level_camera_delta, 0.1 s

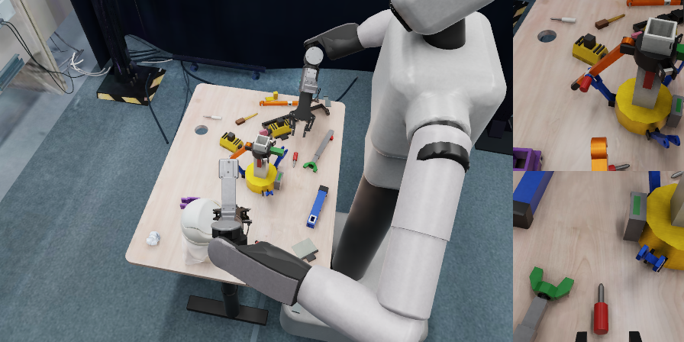R 147 1035 934, -18 64 -75, -98 -6 18, 30. L -63 903 551, -4 70 72, 100 2 3, 13. Camera 1121, 0 80 60, 100 0 0

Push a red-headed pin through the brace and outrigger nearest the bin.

R499513502500501498501 L500500500500500500487
